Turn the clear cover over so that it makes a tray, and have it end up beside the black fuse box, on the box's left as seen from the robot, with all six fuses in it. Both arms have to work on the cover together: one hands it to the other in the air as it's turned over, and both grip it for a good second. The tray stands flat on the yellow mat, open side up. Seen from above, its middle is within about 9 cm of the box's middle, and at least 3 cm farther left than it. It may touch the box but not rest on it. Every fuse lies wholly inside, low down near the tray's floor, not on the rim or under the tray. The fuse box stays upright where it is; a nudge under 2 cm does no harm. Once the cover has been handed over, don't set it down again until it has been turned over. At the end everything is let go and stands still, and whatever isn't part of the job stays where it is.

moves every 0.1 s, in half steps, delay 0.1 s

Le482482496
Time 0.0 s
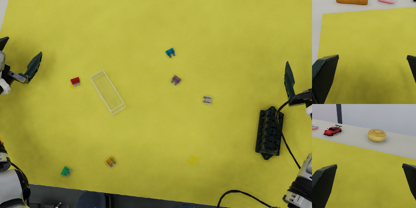C578 R582723320485512598598490516080e561716236 L433737334542528586590496457080e434712255

Le468462499
Le470458503
L504514496497498494500
L502514496497498494500
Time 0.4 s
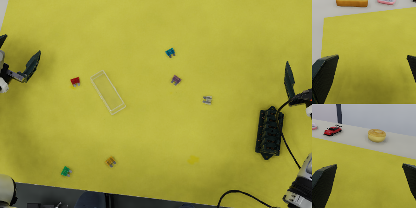C578 R582723320485512598598490516080e561716236 L433736334543528586590498456080e430707255

L496506498
L486494501
L488490503
L490492503
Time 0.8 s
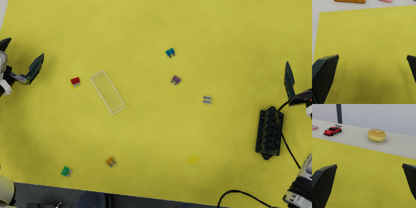C578 R582723320485512598598490516080e561716236 L433738333543528586590496456080e430707255

L494494503
L496496502
L498496502
hold
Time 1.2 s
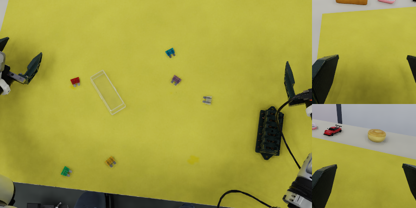C578 R582723320485512598598490516080e561716236 L433737333542528586590496457080e430707255

hold
Re521482488
Re539460483
Re547442484
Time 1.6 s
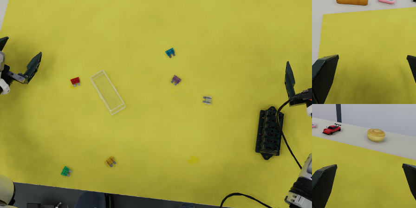C578 R582723320485512598598487516080e563714235 L433737333542528586590496457080e430707255

R494508501501500506500e530456493
R504510496498502504500
R518502494500506502500
R532488495502510498500
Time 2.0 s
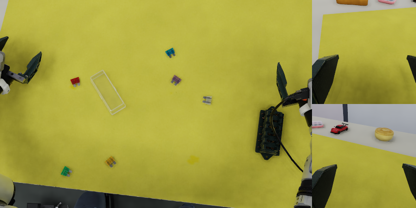C578 R578725320480513597597490521080e567709234 L433737334542528586590496457080e430707255

R526490496502510498500
R514494499
R506494499
R504500498
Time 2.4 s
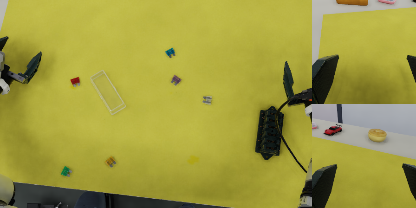C578 R581723320485512598598489517080e568708234 L433737334542528586590496457080e430707255

R504498500
hold
hold
hold
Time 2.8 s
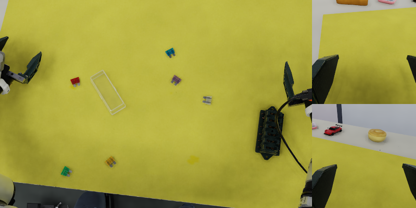C578 R581723320485512598598489516080e568707233 L433737334542528586590496457080e430707255

hold
R476504496494498499500
R449508490490494499500
R421508487488490497500
R411510488486490499500
R408510486486490499500
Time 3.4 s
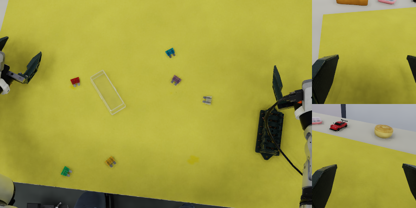C578 R574725318483518597597488519080e570706230 L433737334542528586590496457080e430707255

R433508490490492499500
R435508488490492499500
R431510488488492497500
R416512483484490497500
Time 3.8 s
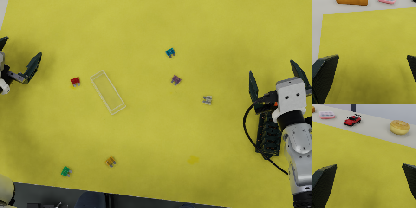C578 R561726316479525595596489524080e571705228 L433737334542528586590496457080e430707255

R439512487488494499500
R437508488490494499500
R431508488490492499500
R412510484486490497500
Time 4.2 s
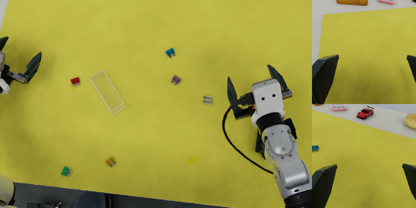C578 R550728314476532592595489529080e571705229 L433737334542528586590496457080e430707255

R437508488490492499500
R434510486488492499500
R430512486488492499500
R412512484486490497500
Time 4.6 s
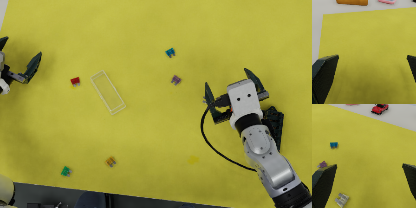C578 R539729312473539588594490533080e570706232 L433737334542528586590496457080e430707255

R438512485488494497500
R436512486488492497500
R430512484488492497500
R412512482486490499500
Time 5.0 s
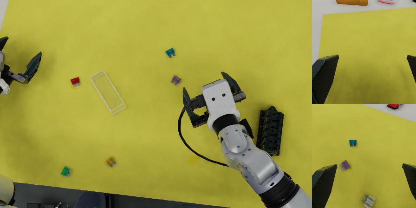C578 R527730310470545584592491538080e567708237 L433737334542528586590496457080e430707255

R438512483488492499500
R438512483488492497500
R432512486488492497500
R412512482486490497500
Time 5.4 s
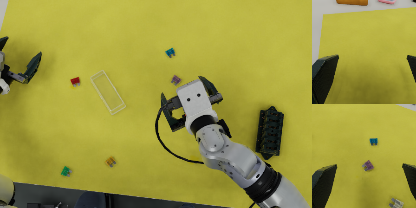C578 R516732308467551579590493542080e562710243 L433737334542528586590496457080e430707255

R443512487488494497500
R442514485488494497500
R434512486488494497500
R416512483486490497500
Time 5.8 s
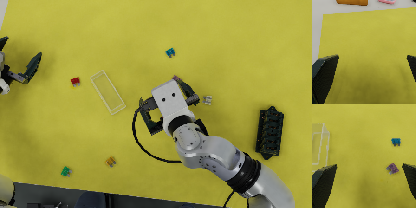C578 R502733306464558573588496547080e553712250 L433737334542528586590496457080e430707255

R441510487490492497500
R451510488490494497500
R455508490492496499500
R451504490494494499500
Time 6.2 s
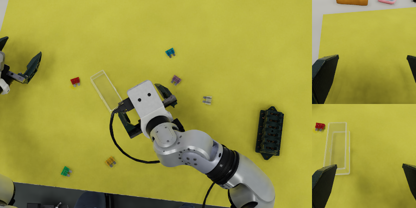C578 R494735304463563569587497549080e546713254 L433737334542528586590496457080e430707255

R461504489494494499500
R467502493496494498500
R469502493496496500500
R471500495
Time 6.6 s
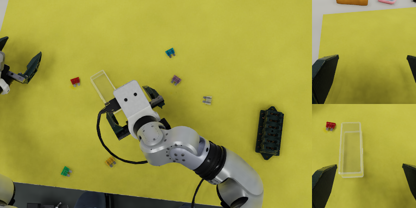C578 R489736303463566565586498551080e542713256 L433737334542528586590496457080e430707255

R473498494498496500500
R473498494
R473498492498494500500
R477498494
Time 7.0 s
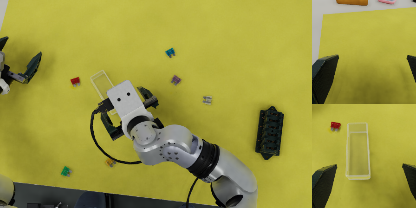C578 R486737303463567564586499551080e539713257 L433737334542528586590496457080e430707255

R484496495
R488496495
R488494495
R488494495
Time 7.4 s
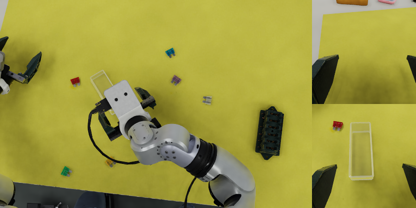C578 R485737303463568563586499552080e538713258 L433737334542528586590496457080e430707255

R488494497
R490494497
R494496499
hold
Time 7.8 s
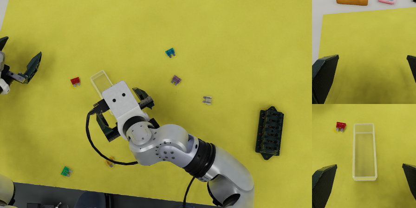C578 R484737302462568563585499553080e538713258 L433737334542528586590496457080e430707255

hold
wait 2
R494512505
R491522509
R495520510
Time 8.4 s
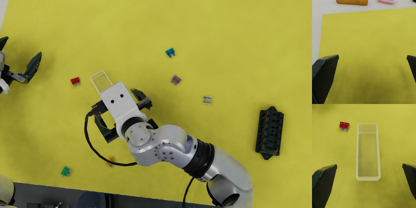C578 R483737302460568562584500554080e537713258 L433737334542528586590496457080e430707255

R497520512
R497520510
R497522510500502502500
R497520508
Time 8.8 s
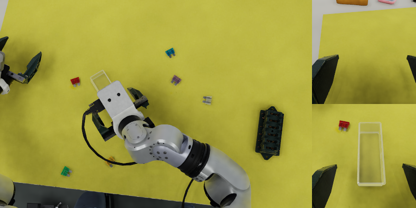C578 R481740304460567562584500554080e536713258 L433737334542528586590496457080e430707255

R497520508
R499522508
R499522508
R500516504
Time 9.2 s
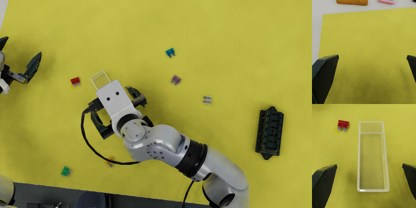C578 R480743305460567562584500554080e535714257 L433737334542528586590496457080e430707255

R502510502
R504506502
R504506502
R504506502
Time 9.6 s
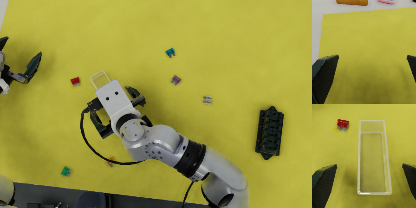C578 R480744305460567563584500554080e535714257 L433737334542528586590496457080e430707255

R502504500
hold
hold
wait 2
R500500500500500500460
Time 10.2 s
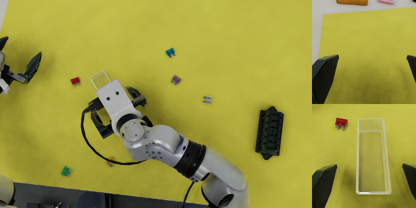C578 R480744305460567563585500553080e535714257 L433737334542528586590496457080e430707255

R500500500502500500460
R500500500502500500460
R500500500500500500460
R500498500500500500465
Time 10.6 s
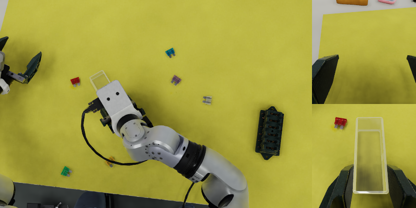C578 R480745305461567563585500553036e535714257 L433737334542528586590496457080e430707255

R500498500500500500466
R500498500500500500466
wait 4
R500480502499498510490 L510494497499502492492
R500462504500498518490 L519486492497502486492
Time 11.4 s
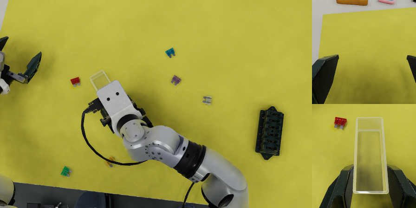C578 R480744305461567563585500553035e535714257 L433737333542528586590496457079e430707255

R499442506497498534490 L533474487496504472495
R499434508496498543490 L543466484495506462500
R501436512494498549490 L551460485496508456500
R499444512494498551490 L551456483496508456500
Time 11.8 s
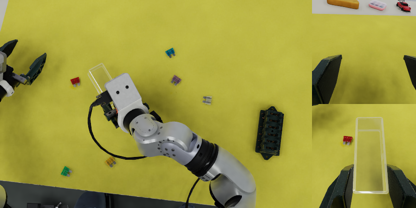C578 R481736307448559562583516554035e539714257 L438734331549524584587481455073e427706251

R501452514494498551490 L549454484496508456500
R503456516497498553490 L549454484496508456500
R506458520496498551490 L547456484496506456500
R508460521496500551490 L545456482496506456500
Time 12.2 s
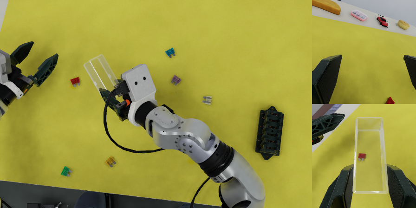C578 R480727309430540559571544555035e544715254 L448727328558512580576457451073e425707248

R510460523496500551490 L545452482496506456500
R510462521494500551490 L545452484496508456500
R510462521494500551490 L547452484496508456500
R510462519494500551490 L547456482494508456500
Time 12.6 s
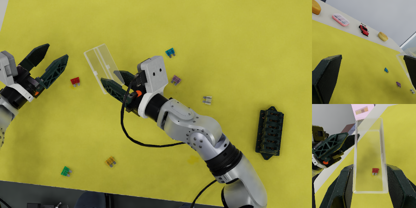C578 R481722312421522558557561554035e545717252 L455721325563502578563440450073e424708246

R510462519494498551490 L546454480494508456500
R512462519494498551490 L546454480496508456500
R512462519494500551490 L545454482496506456500e521538488
R512462519494500551490 L545454482496506456500e529544487
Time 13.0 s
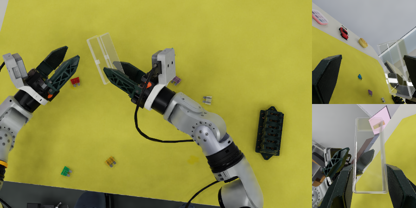C578 R482716315417500556536576553035e543718251 L464715322565489575544425450073e425711244

R512464519494500551490 L545450488496508456500
R512466519494498549490 L548448496496508460500
R512464519496498547490 L549454512497506464500
R509468515498498540490 L546458520498504472500e551526528
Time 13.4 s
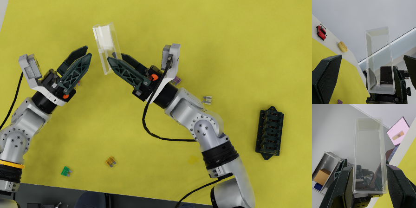C578 R483710318420478556512585551035e540719252 L473708321564475573522415452073e431717245

R509474511497498532490 L536470525498502480500e551522528
R505482508498500520490 L522486516497502490500
R502488504499500510490 L514488517500500496500
R500494500 L513490515
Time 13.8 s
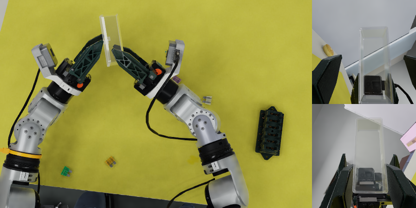C578 R484706320425466557498587549035e537719253 L479703325562469572511413453073e438720249

R500496500 L518488517499500494500e534508517
R498496498 L515494513e533510513
R498496500e490504499 L513494511
R498496498e490504499 L507492511500500500500
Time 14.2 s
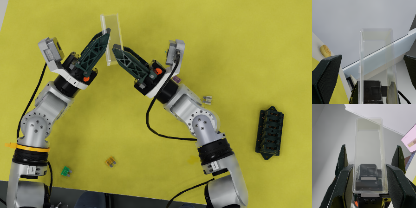C578 R484706320426465557497587549035e537719253 L482702327561468572509412453073e443721252

L513490509500502496500
R500508498 L515492509
R498506498 L512494505
R498504498 L508496501e516504505
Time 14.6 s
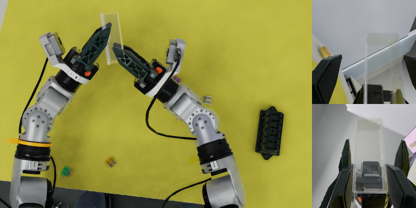C578 R484705320426464557496587550035e536719253 L483701330561468572508412454073e444720254

L508496497e514506501
L506494497
L504494498
L506494497
